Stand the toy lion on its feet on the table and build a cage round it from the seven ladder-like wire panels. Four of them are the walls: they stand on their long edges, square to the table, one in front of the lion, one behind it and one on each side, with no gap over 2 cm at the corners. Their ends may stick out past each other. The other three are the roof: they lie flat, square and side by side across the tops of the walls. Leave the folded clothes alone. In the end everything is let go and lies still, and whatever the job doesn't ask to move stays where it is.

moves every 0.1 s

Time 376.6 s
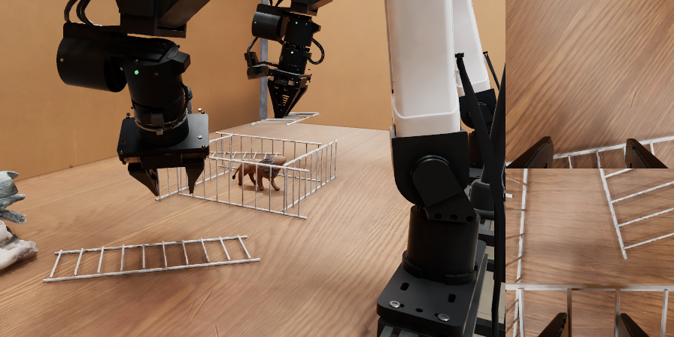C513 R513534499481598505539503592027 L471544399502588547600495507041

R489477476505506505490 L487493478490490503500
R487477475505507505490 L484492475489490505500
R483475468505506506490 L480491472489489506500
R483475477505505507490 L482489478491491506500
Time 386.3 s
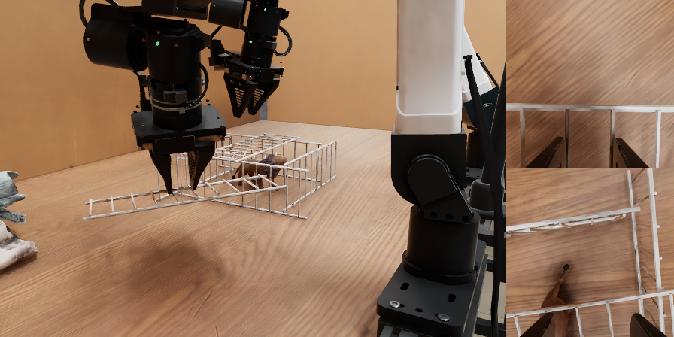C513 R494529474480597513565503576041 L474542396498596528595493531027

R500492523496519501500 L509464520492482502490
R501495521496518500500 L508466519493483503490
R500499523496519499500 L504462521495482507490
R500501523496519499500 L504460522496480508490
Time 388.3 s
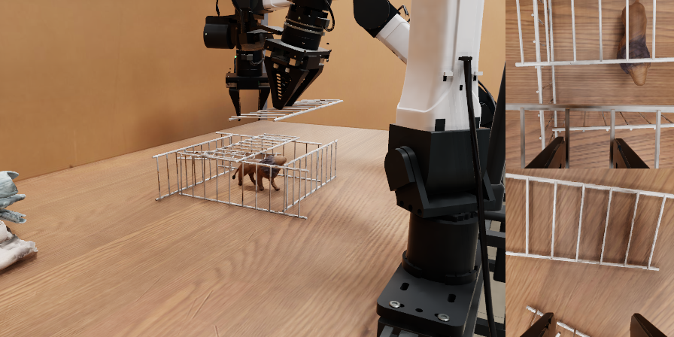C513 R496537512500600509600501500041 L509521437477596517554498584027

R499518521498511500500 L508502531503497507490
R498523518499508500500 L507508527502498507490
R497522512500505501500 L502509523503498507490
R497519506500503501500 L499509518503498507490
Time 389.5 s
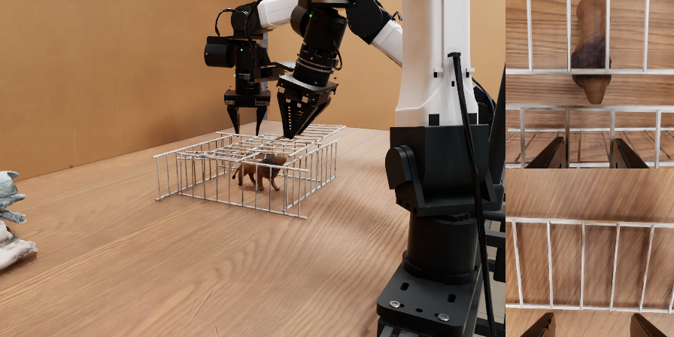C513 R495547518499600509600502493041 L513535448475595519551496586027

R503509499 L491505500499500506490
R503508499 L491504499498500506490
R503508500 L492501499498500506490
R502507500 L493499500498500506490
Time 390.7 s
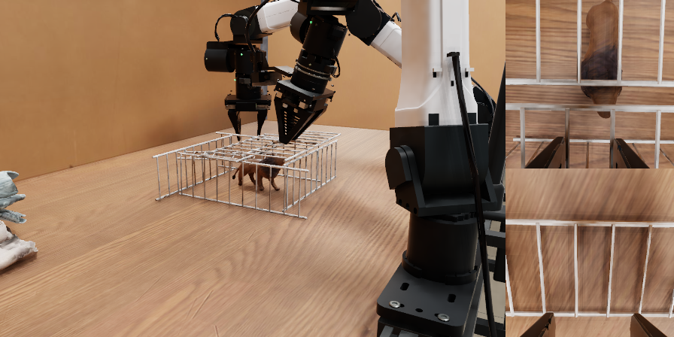C513 R496549518500600508600500491041 L511536447471594517550500586027

L500498502
L500498502
L500498502
L500498501
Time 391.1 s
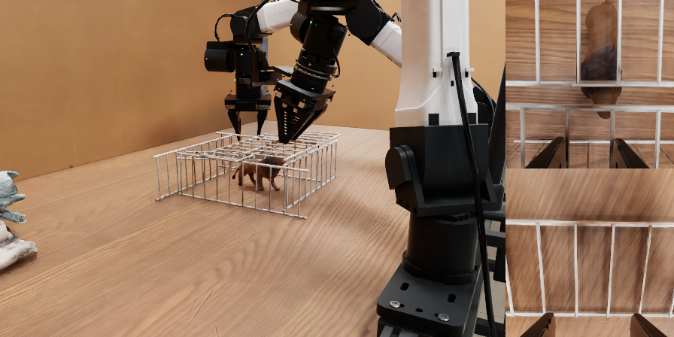C513 R496549518500600508600500491041 L511536447471594518551500586027

L501499501
L501499501
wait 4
R500502500 L500500500
R500505501 L499502500
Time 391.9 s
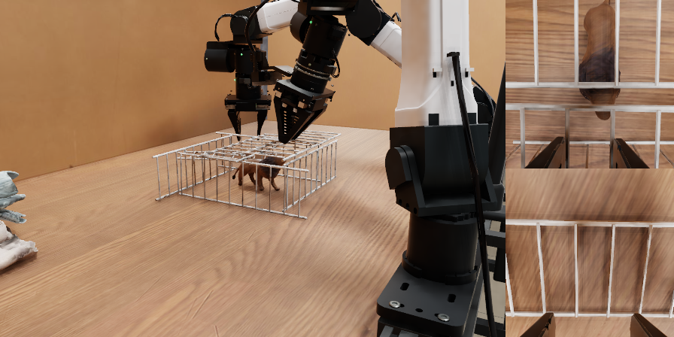C513 R496549518500600508600501491041 L511536448471594518552499586027

R501505500 L499502500
R503508500 L499503499
R503510500 L499505498499499500490
R503509500 L499505498
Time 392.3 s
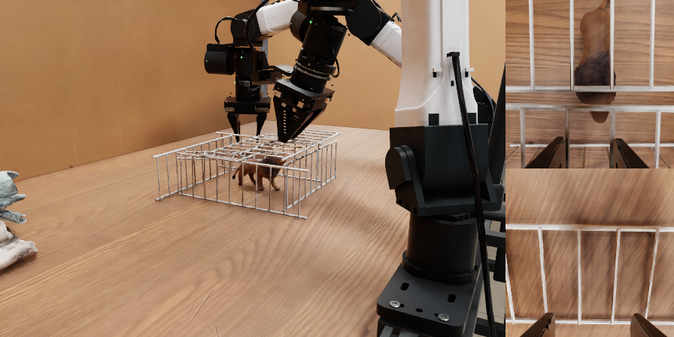C513 R495551519499600509600501491041 L511536448470594519552499585027

R503510500 L499507497
R504511500 L499507497
R503509500 L499508496
R504510500 L499509496
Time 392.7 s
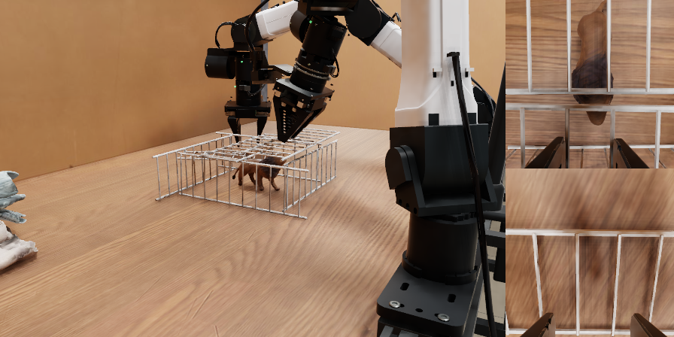C513 R496553519499600509600501491041 L511536449470593520552498585027

R503510500499500499500 L499510495
R503509499 L499510495497499499490
R503510499 L499511494497499499490
R502511498 L499512494497499499490
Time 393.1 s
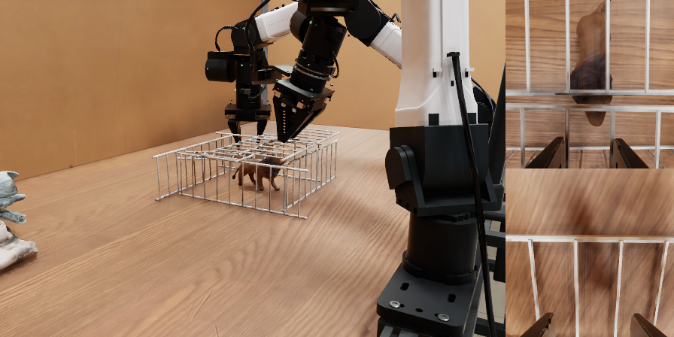C513 R496555520499600509600501491041 L511536449470593521552498585027

R502510498 L499511495497499499490
R503510498 L499511495497499499490
R503510498 L499511495497499499490
R503509498 L499512495497499499490
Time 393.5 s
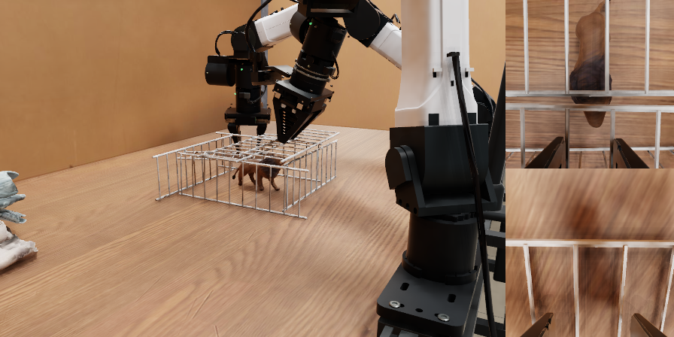C513 R496557520499600509600501491041 L511536449470593521552497585027

R503508497 L500513494497499499490
R502506498 L500512494496499499490
R502505498 L500511494496499499490
R502504498 L500510495497499499490
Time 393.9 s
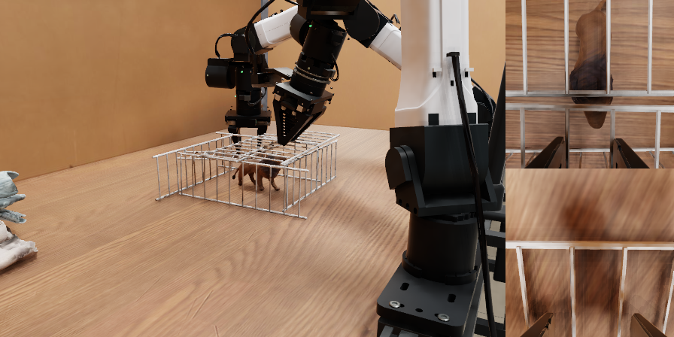C513 R496558519500600508600501491041 L511537449470593521552498585027

R502503498 L500509495497499499490
R502503498 L500508495497499499490
R501502498 L500506496
L500503497
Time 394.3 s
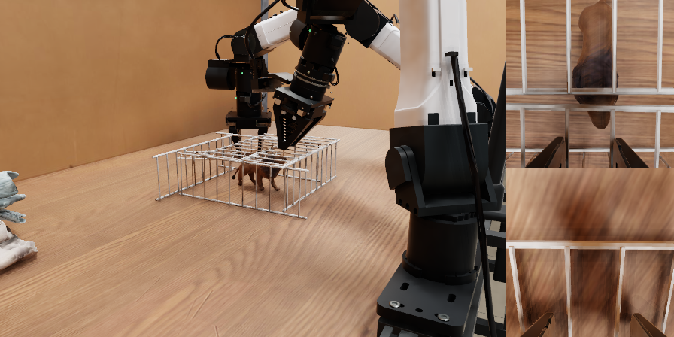C513 R496559519500600508600500491041 L511539448471594519552499585027

L500501498
hold
hold
hold
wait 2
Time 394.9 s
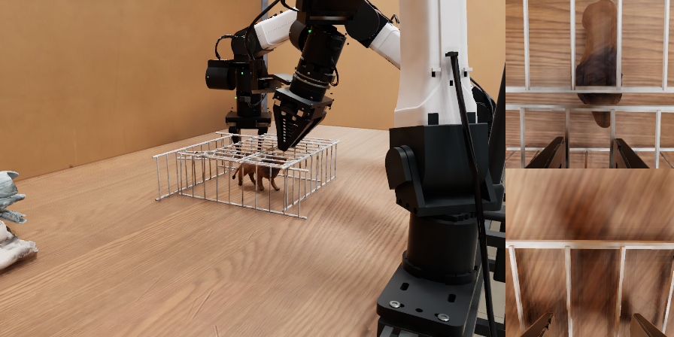C513 R496559519500600508600500491041 L511540448471594518552500586027

R500500500500500500473 L500500500500500500516
R500500500500500500473 L500500500500500500516
R500500500500500500486 L499500500500500500511
R500500500500500500488
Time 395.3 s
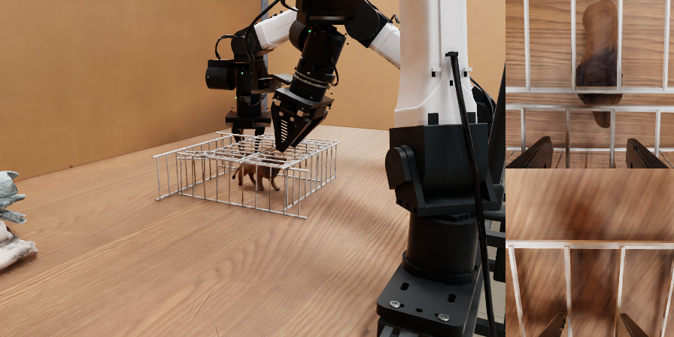C513 R496559519500600508600500491027 L511540448471594518551500586042

R500500500500500500488
R500500500500500500488
R495487502501500503490 L500491502503501501500
R491475504502500505490 L500483503505501501500
R490463501502500505490 L499473502506501502500
R488452499503499506490 L497464502508501502500
R487445495503498506490 L495464491507498502500
R488440491503497506490 L492469480506496502500
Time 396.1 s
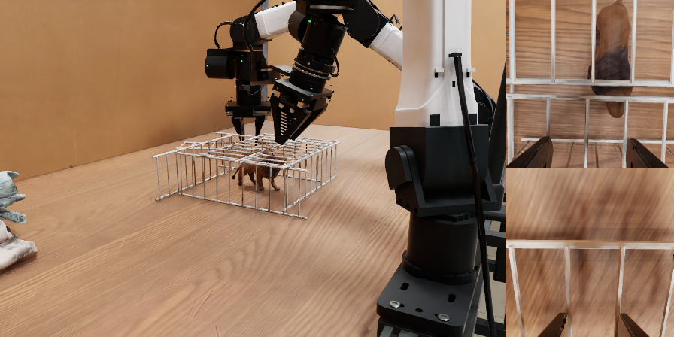C513 R496551519502600507600499491027 L510535445470594518550499587042

R486448492503497507490 L494477483505496502500
R486453489503491507490 L494483474503493501500
R490456486503484505490 L493487466501490500500
R492460488503484505490 L492487469501489501500
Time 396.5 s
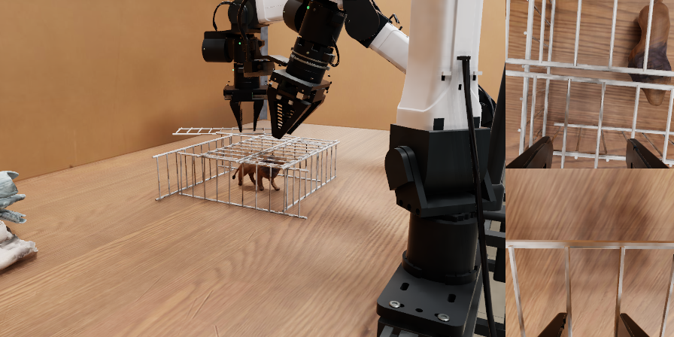C513 R495543516501600507600499498027 L508532435470594515543500590042

R491462488503481505490 L491485469502488501500
R493461488502479505490 L491487465502487502500
R492460489502480506490 L491489464501487502500
R491460486502477506490 L490486463502487502500
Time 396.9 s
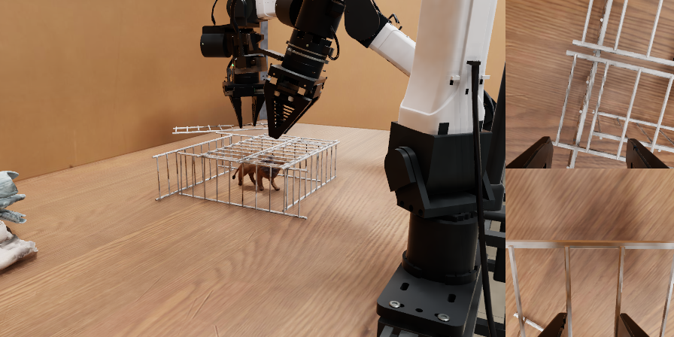C513 R495540513502600506599497516027 L505530424469595510531500595042

R491458483502474506490 L489486462502487502500
R491461486502479507490 L492488472502490503500
R490461484502478507490 L493489477502494503500
R491458481502476507490 L493490477502496503500
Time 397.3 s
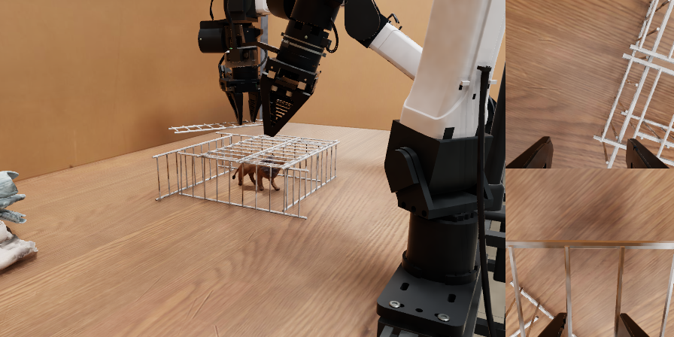C513 R495537509502600505593496535027 L502527415468595506520500598042

R489455477502472507490 L493490476501497503500
R488455474502470508490 L495490480
R487458473502469508490 L497493489501502502500
R490463472501469507490 L499495493500503502500
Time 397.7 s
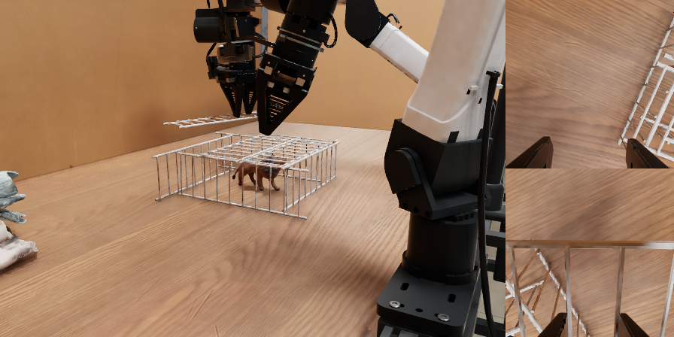C513 R493533502501600505580497560027 L501526409468594505517500599042

R490464471501469508490 L500496497501503502500
R490466470501470508490 L501496497501503502500
R491468463501472507490 L501496498
R490472457500474507490 L500495499
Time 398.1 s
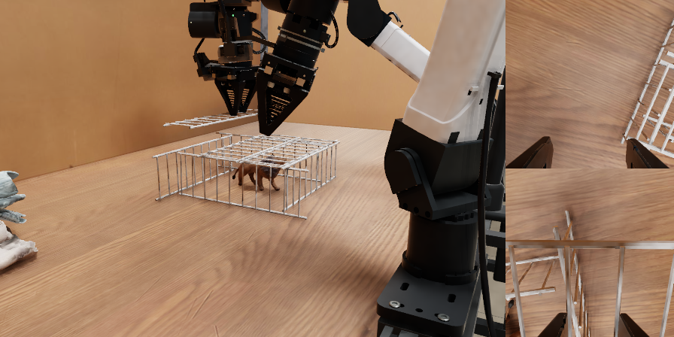C513 R490531494499600504561497579027 L501525409467594506518500598042

R492474464500481507490 L500496500
R493481466500488507490 L500498500
R494483469500494507490
R495484470500497506490
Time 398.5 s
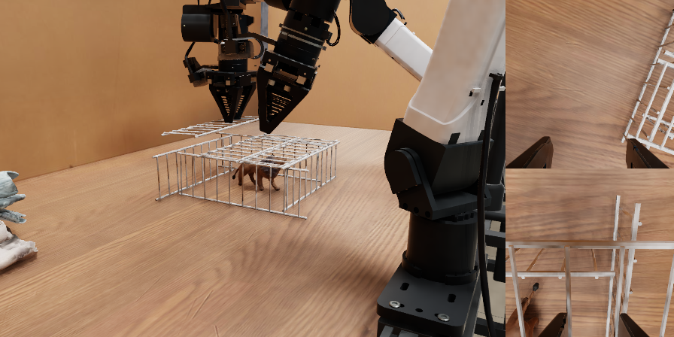C513 R488534484499600503550498587027 L501525408467594507519500598042

R496479477500498506490
R497482484500500507490
R498486490500501507490
R500487491500501506490
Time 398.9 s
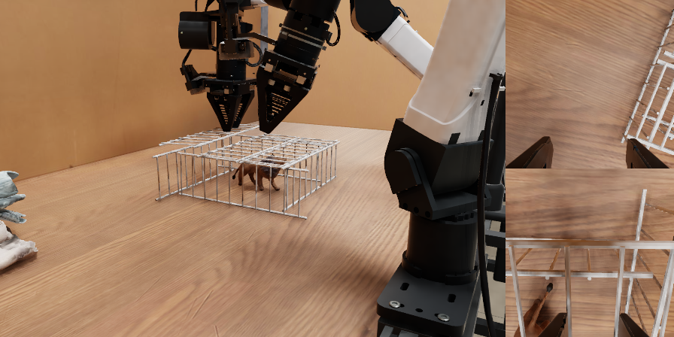C513 R487537480498600503549499587027 L501525408467594507519500598042

R500484490500501506490
R498480490500500507490
R499478492501500507490
R499481494501501506490
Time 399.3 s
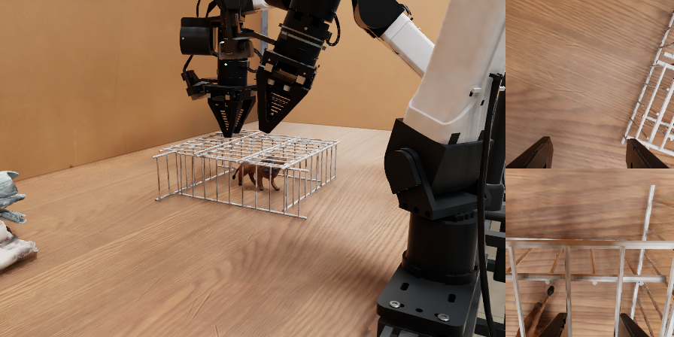C513 R488540479498600503549499587027 L501525408466594507519500598042

R500483496501501506490
R500486497500501505490
R500485496500501504490
R500485496500501504490
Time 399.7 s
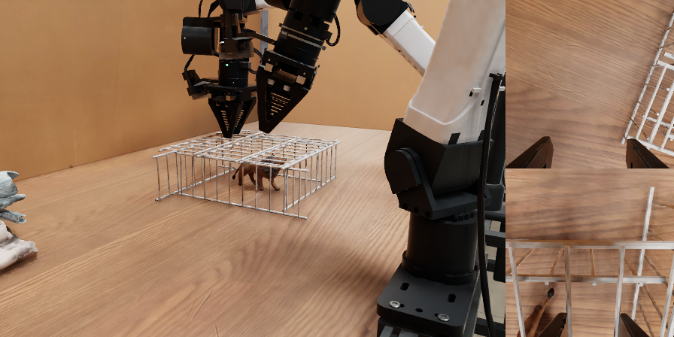C513 R488540479496600503550499587027 L501525408466594507519500598042

R500485496500501504490
R500485496500500503490
R500484496500500503490
R500484496500500503490
R500485496500500503490
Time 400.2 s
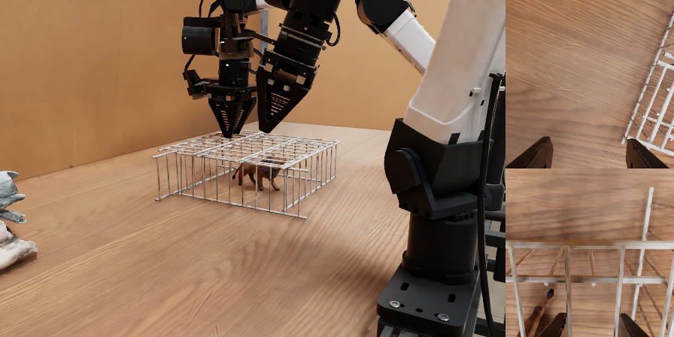C513 R488540479495600503550499587027 L501525408466594507519500598042

R500485496500500503490
R500487497
R500491498
R500498500
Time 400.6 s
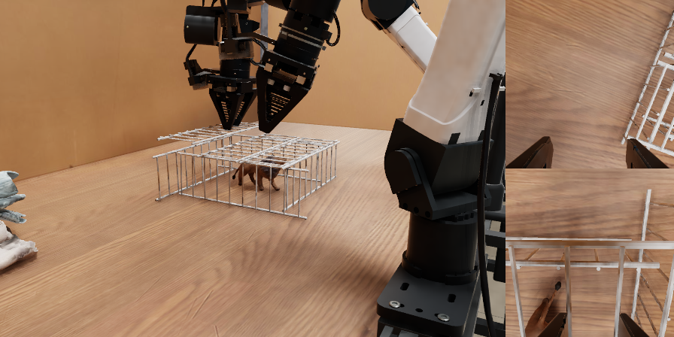C513 R487536478492600504550501587027 L501525408466594507519500598042

hold
R500503500
R500502500
R500502500
R500502500
R500502500
R500502500
R500502500
R500502500
R500502500
R500502500
R500502500
R500502500
hold
R500503500
R501503500
R501505500
R500505500
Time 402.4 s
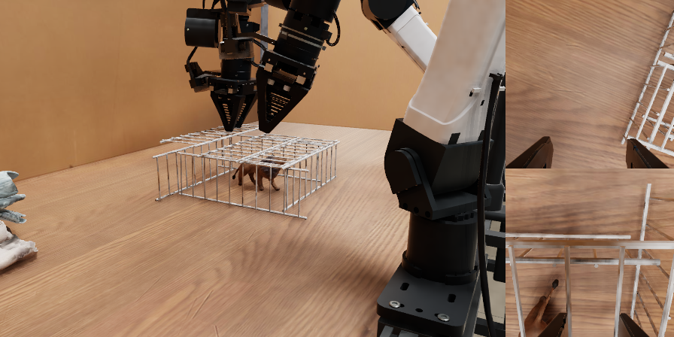C513 R488537478494600504550500587027 L501525408466594507519500598042

R498504500
R499504500
R498503499
R499503499
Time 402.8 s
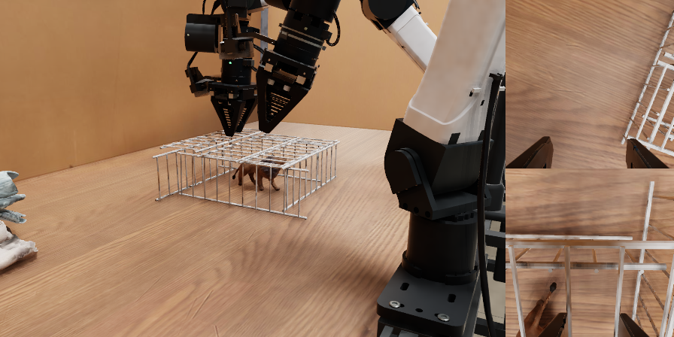C513 R489539478494600503550500587027 L501525408466594507519500598042

R498501499
R499501500
R498500500
R498499500
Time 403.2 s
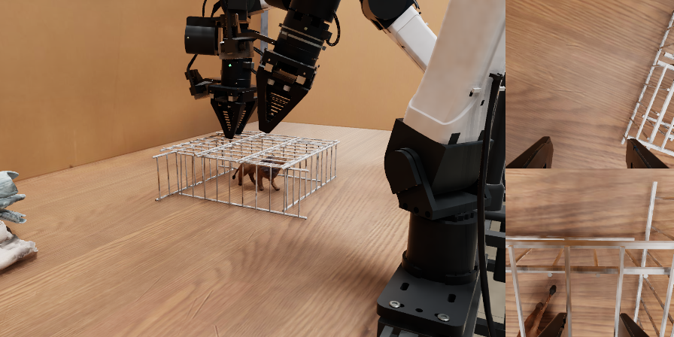C513 R488540478494600504550500587027 L501525408466594507519500598042

hold
hold
R500500500500500500490
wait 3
R500500500500500500515
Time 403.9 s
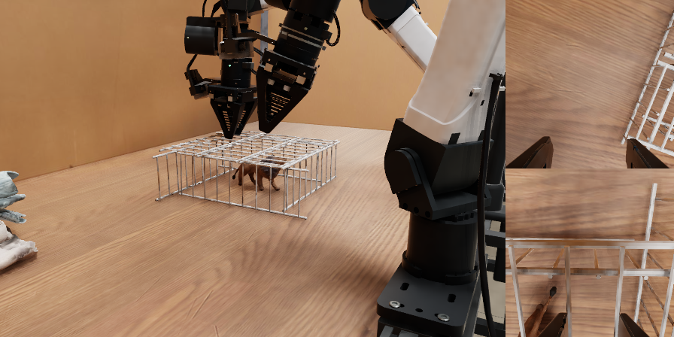C513 R488540478494600504550500587029 L501525408466594507519500598042

R500500500500500500515
R500500500500500500511
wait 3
R499493500500500501500
R500488500500500503500
R498477507500501504500
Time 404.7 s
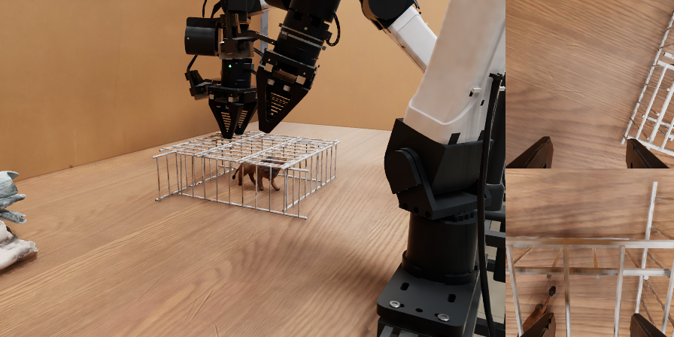C513 R488540478494600504550500587041 L501525408466594507519500598042

R497466514501502506500
R506466524501505504500
R514469533501508503500
R519470542500511502500
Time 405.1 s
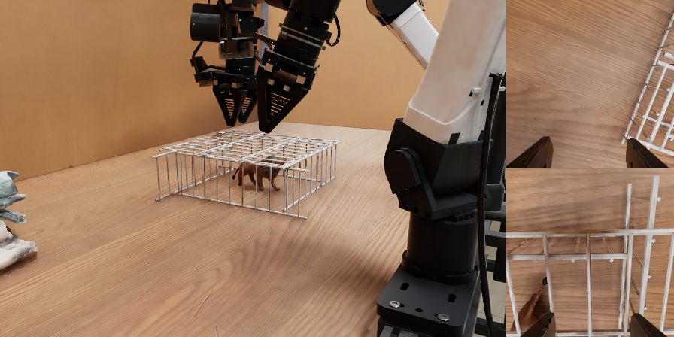C513 R490534481493600504552501585041 L501525408466594507519500598042

R523473544500513500500
R519480534500511500500
R518481532500512500500
R520480533500512500500
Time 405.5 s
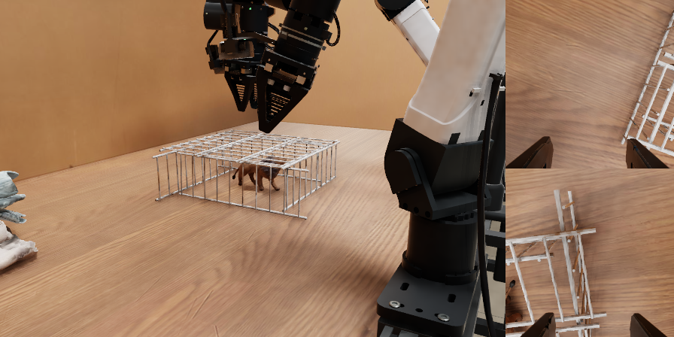C513 R497528493494600504563500578041 L501525408466594507519500598042

R519479533500512500500
R517477535501512501500
R514476532501511503500
R512477529502510503500
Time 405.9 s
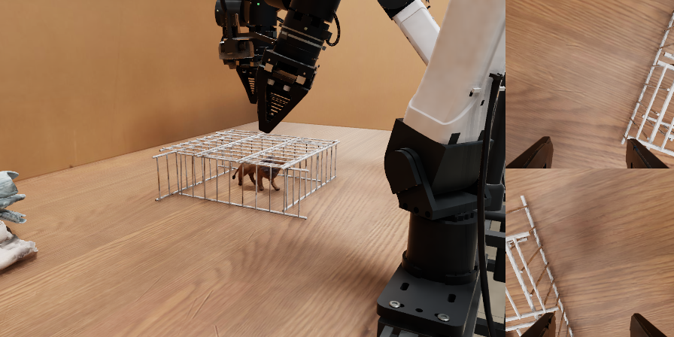C513 R502525501497600504571499571041 L501525408466594507519500598042

R508480522502507503500
R507481519502505503500
R507481518502504503500
R507481519502504503500
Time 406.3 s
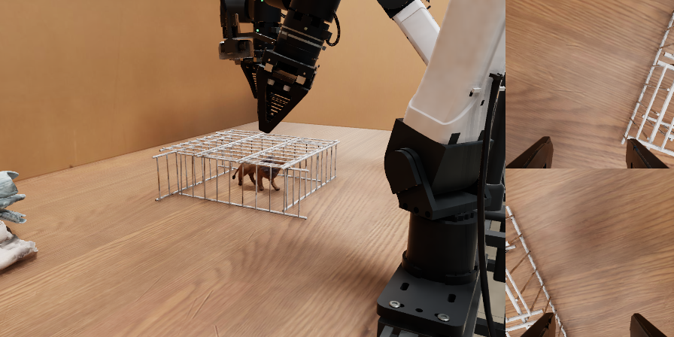C513 R505523507497600504575499566041 L501525408466594507519500598042

R507481519502503503500
R506483516502502503500
R505484515502501503500
R506484514502500503500
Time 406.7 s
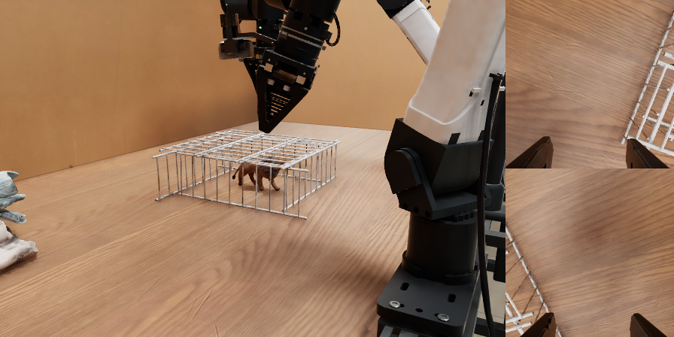C513 R506522510497600504577500564041 L501525408466594507519500598042

R506483515502500503500
R506484513
R504485511502500503500
R503486508
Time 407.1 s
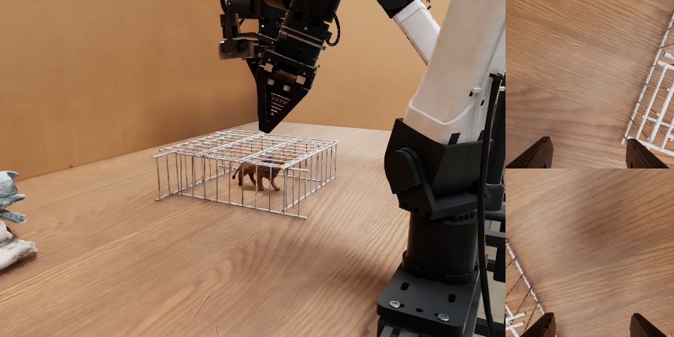C513 R508521511497600504577499564041 L501525408466594507519500598042

R502486507
R502486507
R502486507
R502489506
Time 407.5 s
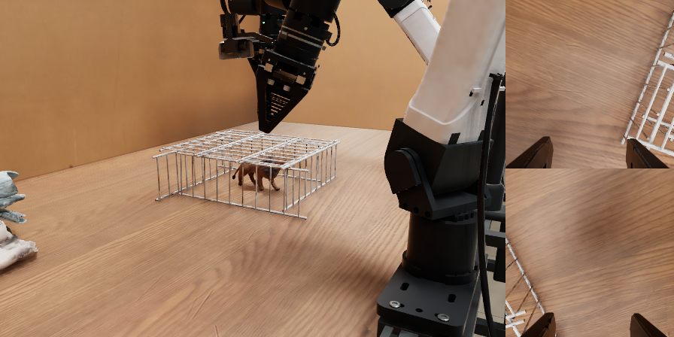C513 R508519512496600505577500564041 L501525408466594507519500598042

R502493504
R501497502
hold
hold
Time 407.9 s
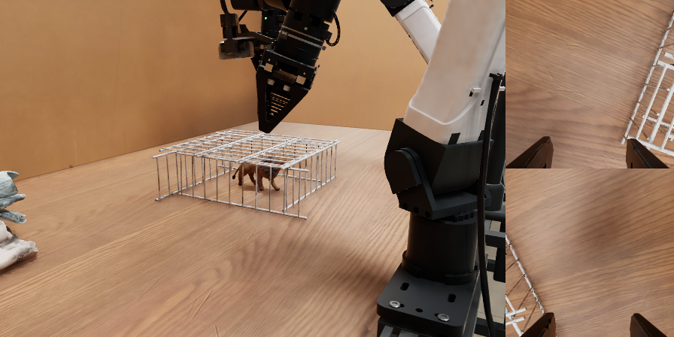C513 R508517513494600506577501564041 L501525408466594507519500598042

R500502501
R500502501
R500502501
R500502501
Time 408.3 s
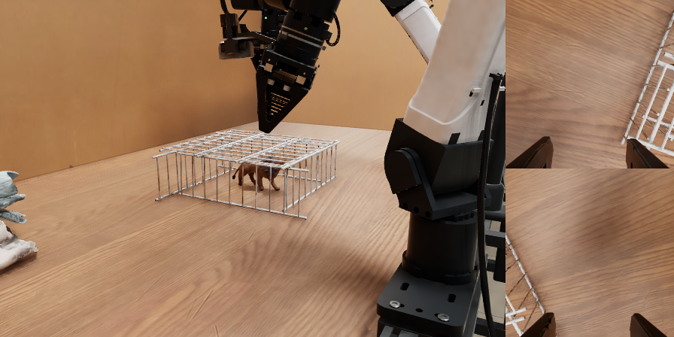C513 R508517513494600506577501564041 L501525408466594507519500598042

R500502501
R500502500
R500502500
R500502500
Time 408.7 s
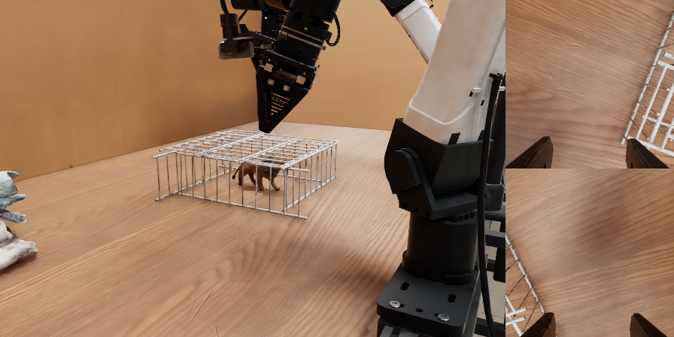C513 R508517513494600506577501564041 L501525408466594507519500598042

R500502500
R500502500
R500502500
R500502500
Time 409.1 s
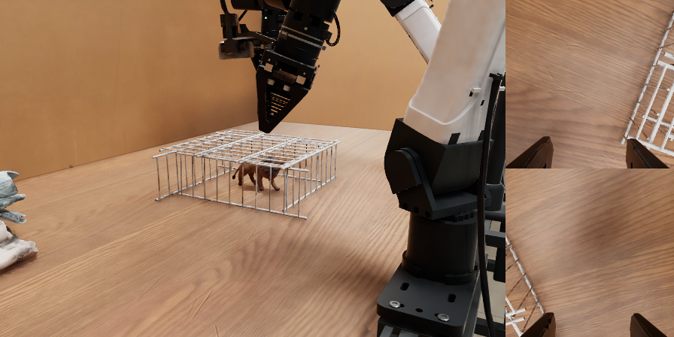C513 R508517513494600506577501564041 L501525408466594507519500598042

R500502500
R500502500
R500502500
done
